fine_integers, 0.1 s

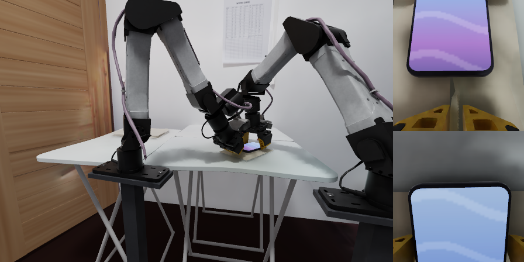R 357 -49 19, 15 -11 -98, -56 -83 1, 71. L 253 15 20, 54 -36 -76, -56 -83 -1, 8. Camera -387 -21 221, 94 27 -20, 28 -96 0
35717,-4908,1930,29310,-8992,2738,7079,25332,1536,2007,26516,-8263,9844,826

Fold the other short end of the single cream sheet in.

35618,-4995,1526,29220,-8946,2656,5802,25329,1539,2004,26517,-8264,9843,0
